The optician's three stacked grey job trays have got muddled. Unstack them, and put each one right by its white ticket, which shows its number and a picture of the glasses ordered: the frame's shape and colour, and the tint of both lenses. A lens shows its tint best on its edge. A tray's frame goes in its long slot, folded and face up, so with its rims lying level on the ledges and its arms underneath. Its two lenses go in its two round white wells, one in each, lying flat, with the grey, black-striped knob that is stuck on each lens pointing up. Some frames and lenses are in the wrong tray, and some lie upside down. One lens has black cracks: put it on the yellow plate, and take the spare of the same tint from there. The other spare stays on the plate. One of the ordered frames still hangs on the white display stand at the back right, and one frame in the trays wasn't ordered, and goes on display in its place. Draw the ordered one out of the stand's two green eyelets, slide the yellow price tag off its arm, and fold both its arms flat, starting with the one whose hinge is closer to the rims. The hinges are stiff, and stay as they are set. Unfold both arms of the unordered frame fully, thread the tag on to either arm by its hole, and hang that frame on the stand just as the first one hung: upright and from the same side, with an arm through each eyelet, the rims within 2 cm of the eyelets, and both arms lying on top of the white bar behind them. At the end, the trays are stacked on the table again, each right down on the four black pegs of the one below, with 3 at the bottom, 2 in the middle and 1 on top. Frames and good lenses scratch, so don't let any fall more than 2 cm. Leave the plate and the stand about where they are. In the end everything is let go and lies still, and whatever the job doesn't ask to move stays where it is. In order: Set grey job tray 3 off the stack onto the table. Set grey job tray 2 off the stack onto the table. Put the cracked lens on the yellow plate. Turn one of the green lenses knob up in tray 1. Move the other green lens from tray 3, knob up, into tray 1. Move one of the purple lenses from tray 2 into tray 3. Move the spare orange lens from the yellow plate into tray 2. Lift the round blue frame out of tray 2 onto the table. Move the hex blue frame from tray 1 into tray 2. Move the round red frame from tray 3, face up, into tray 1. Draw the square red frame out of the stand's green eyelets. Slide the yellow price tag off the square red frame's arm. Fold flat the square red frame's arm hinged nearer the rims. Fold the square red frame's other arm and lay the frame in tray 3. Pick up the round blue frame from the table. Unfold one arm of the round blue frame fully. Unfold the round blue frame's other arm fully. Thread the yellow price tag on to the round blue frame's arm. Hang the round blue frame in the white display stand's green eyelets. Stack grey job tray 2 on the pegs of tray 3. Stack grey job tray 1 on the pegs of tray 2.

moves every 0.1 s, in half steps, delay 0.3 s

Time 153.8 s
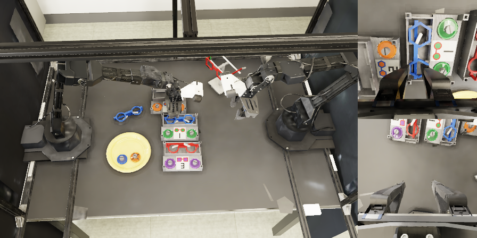C559 R547739402466594494485501599051 L497778426515599500502499400019

L519496500500504494500
L518494502500502494500
L516488503500502494500
L516482503500502494500
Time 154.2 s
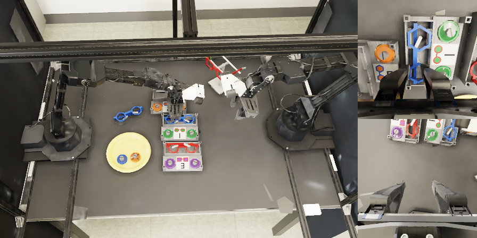C559 R547739402466594494485501599051 L498781425514599499502499400019

L514480503500502494500
L511482504
L511482504
L512482502
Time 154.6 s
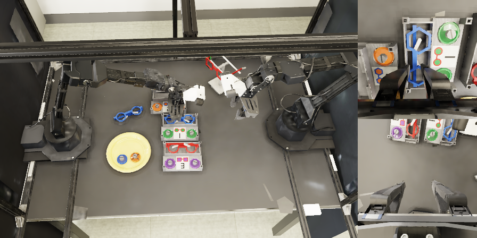C559 R547739402466594494485501599051 L499782425514599499501499400019

L508486503
L505486504
L503490503
L503490503
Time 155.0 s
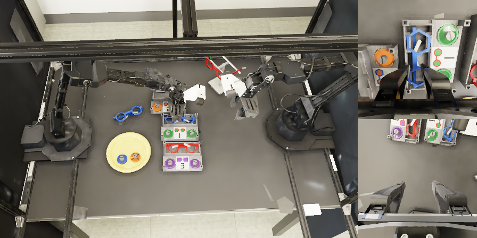C559 R547739402466594494485501599051 L500781425515599499500499400019

L501492503
L502494501
L502496501
hold
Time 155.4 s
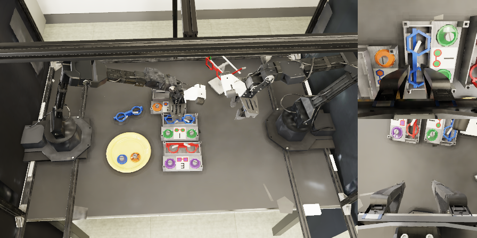C559 R547739402466594494485501599051 L500781425516599499500499400019

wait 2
L496516501
L490528499501500503500
L486538497500498506500
L484542497499500508500
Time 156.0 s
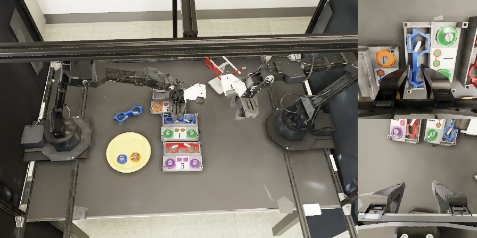C559 R547739402466594494485501599051 L501780425517599499500499400019

L486546497498500506500
L486546497498498506500
L488542498500498506500
L488536498499500508500
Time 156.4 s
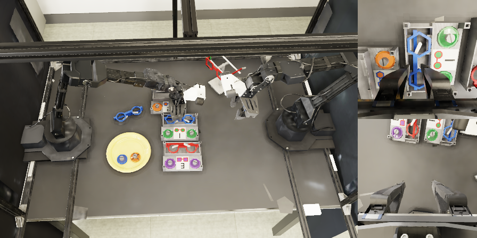C559 R547739402466594494485501599051 L501782425518598500500500400019

L494526498498500506500
L498518499499500504500
L500512500
L498514499
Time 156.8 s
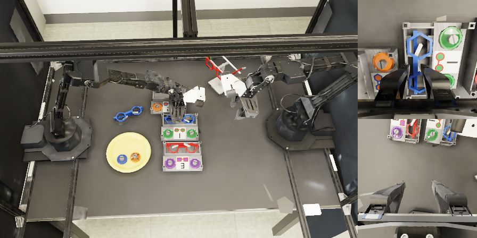C559 R547739402466594494485501599051 L501785425518598500500500400019

L496516499
L494518498
L494516498
L496516501
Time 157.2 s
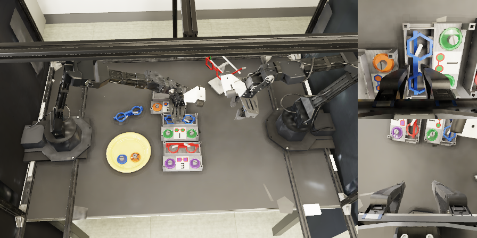C559 R547739402466594494485501599051 L501785426518598500500500400019

L496514499
L497508501
L500504500
hold
hold
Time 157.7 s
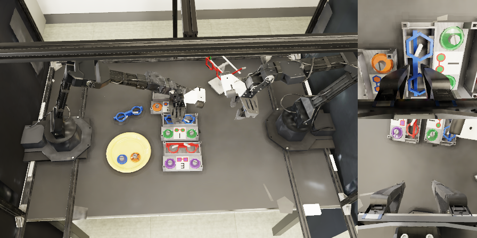C559 R547739402466594494485501599051 L501787425517599500500500400019

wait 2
L498500499500500500481
L500500500500498500481
L500500500500500500493
L500500500500500500494
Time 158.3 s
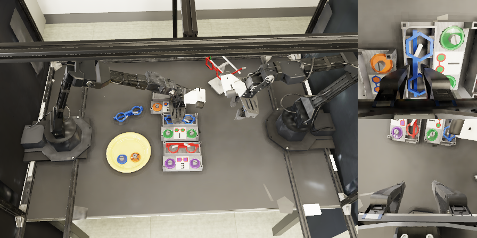C559 R547739402466594494485501599051 L501787425517599499500499400013

L500500500500500500494
L504482499501500496494
L511462504502500494494
L510442501502500494494
L510426501502500494494
L500412517500498494494
L494402536500496494494
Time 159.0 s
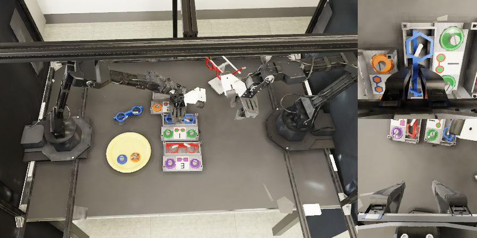C559 R547739402466594494485501599051 L501785425517599500500500400007

L482418557500496494494
L474442574502498494494
L473462565
L473480565
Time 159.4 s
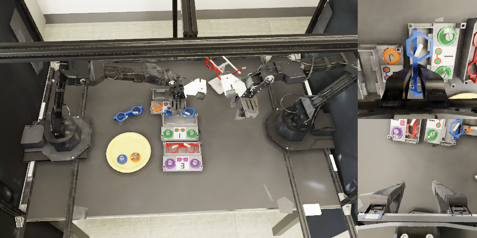C559 R547739402466594494485501599051 L500773428518598500500500400007

L472492569
L469498570500500500494
L471506570
L476512562
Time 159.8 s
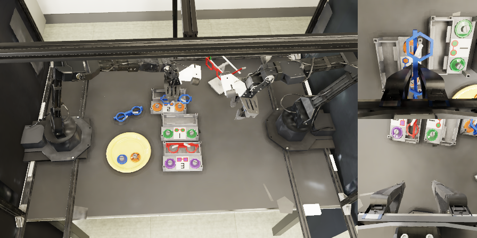C559 R547739402466594494485501599051 L496769440519598500500500400007

L482516551
L487516542
L495508528
L497514514498500499494
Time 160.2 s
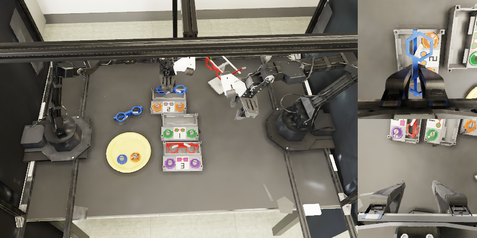C559 R547739402466594494485501599051 L491770452519598501500501400007

L499516510
L497520508
L495520507499498502494
L492522506
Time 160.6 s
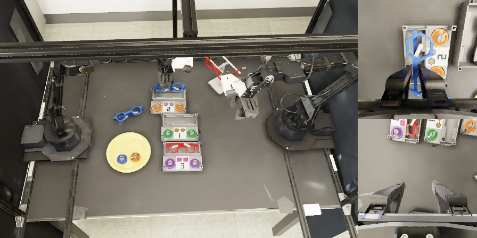C559 R547739402466594494485501599051 L490773457519598500500500400007

L492522504
L490522503
L490520505
L493514502
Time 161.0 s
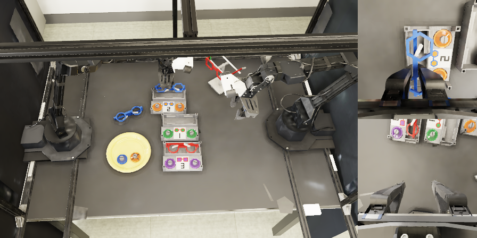C559 R547739402466594494485501599051 L490775458519598500500500400007

L493508502
L494506500
L494506500
L494506500
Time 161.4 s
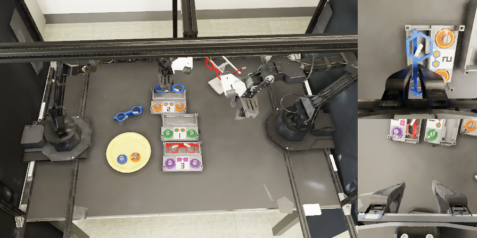C559 R547739402466594494485501599051 L489777458519598500501500400007

L494506500
hold
hold
hold
hold
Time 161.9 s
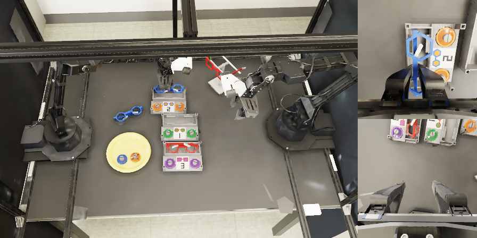C559 R547739402466594494485501599051 L489778458518598500501500400007

L500502500499502502494
L498506499
L498510499
L497510501
L496512499
L496514501
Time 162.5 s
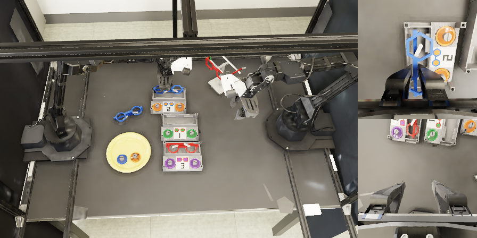C559 R547739402466594494485501599051 L488779458517598499500499400007

L500514500
L500516500
L500518500
L500518500
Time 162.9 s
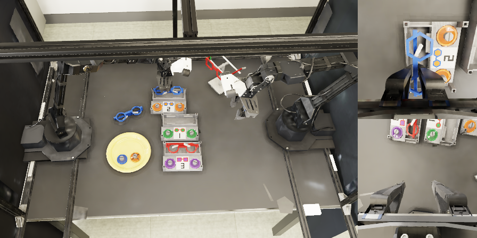C559 R547739402466594494485501599051 L488780458517598500500500400007

L500518500
L500518500
L500516500
L500516500
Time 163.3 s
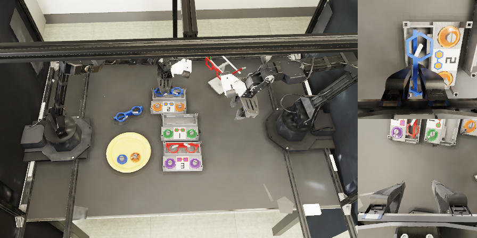C559 R547739402466594494485501599051 L488783458517598500500500400007

L500512500
L501510498
L500506500
L498504499
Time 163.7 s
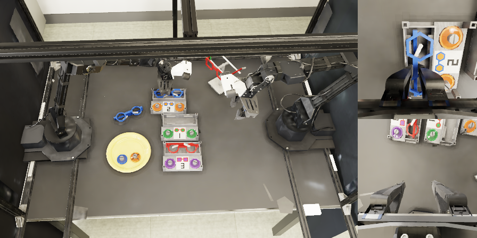C559 R547739402466594494485501599051 L488786458517598500500500400007

hold
hold
hold
hold
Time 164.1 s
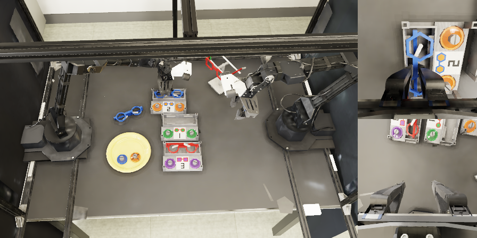C559 R547739402466594494485501599051 L488787458517598499500499400007

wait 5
L502498501500498500514
L500500500500500500510
L500500500500500500506
hold
hold
hold
L511474500501500496500
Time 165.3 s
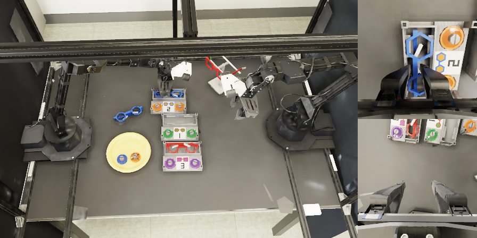C559 R547739402466594494485501599051 L488787458517599499500499400017

L518448496505502493500
L521420488505502493500
L520402479503502492500
L519414452502502494500
L517432432
L516448425
L516462419
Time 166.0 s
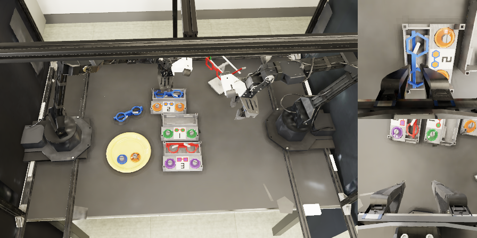C559 R547739402466594494485501599051 L489778457518598500500500400017

L514468416
L514474416
L515476414
L516480412
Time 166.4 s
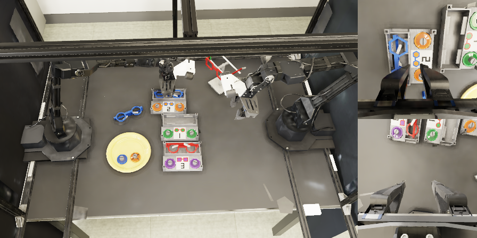C559 R547739402466594494485501599051 L492770445519598500501500400017

L516480417
L515486414500502500500
L515490414
L517490415
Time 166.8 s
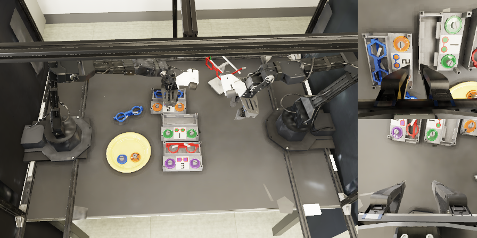C559 R547739402466594494485501599051 L495768431519598500501500400017

L520492414500502500500
L520496414
L522500412
L518498443
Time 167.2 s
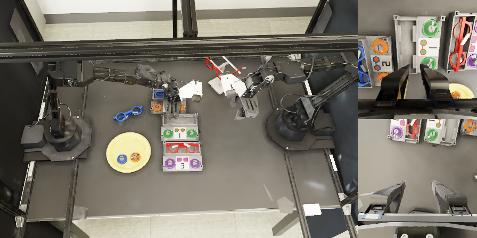C559 R547739402466594494485501599051 L497768417518598499502499400017

L519502445
L523504447
L524506443
L522504444
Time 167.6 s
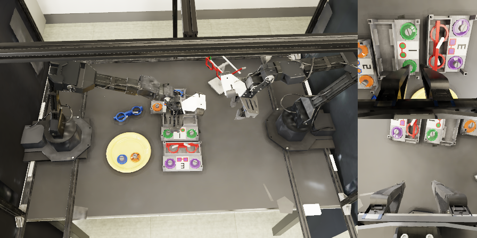C559 R547739402466594494485501599051 L499768404518598499501499400017

L516500461
L510506476
L505512485
L505514487
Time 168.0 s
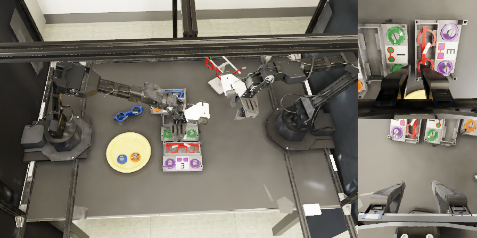C559 R547739402466594494485501599051 L502770396517598499501499400017

L501518485502502501500
L497518484
L496518486
L497518484501502503500
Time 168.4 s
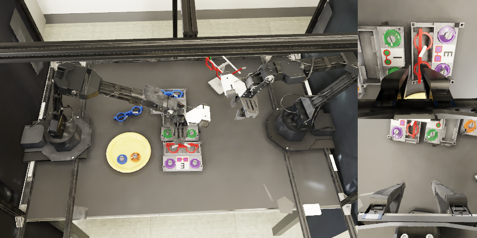C559 R547739402466594494485501599051 L503772394518598499502499400017

L498516487
L498510489
L499504491
L499502491
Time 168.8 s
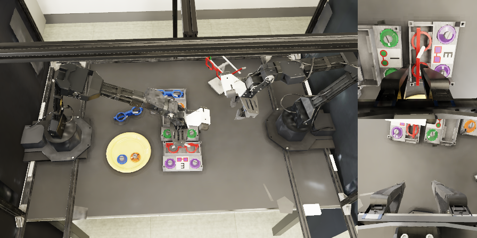C559 R547739402466594494485501599051 L503774393517599499502499400017

L499502491
L499502491
L500500494
L499502496
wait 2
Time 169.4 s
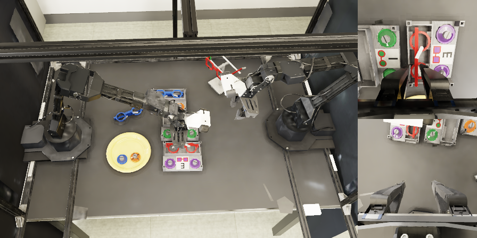C559 R547739402466594494485501599051 L502775392517599500501499400017

hold
hold
hold
L500512500
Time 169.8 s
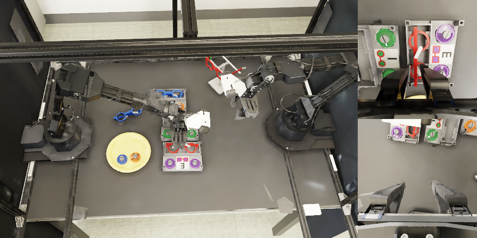C559 R547739402466594494485501599051 L502776392517599500501500400017

L500518500
L499522502
L500514500
L502512501
L499514502
L499516502
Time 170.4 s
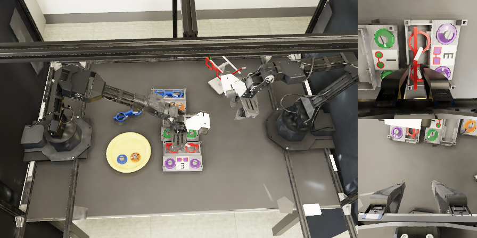C559 R547739402466594494485501599051 L502778392517599500501500400017

L500516500
L500516500
L499510502
hold
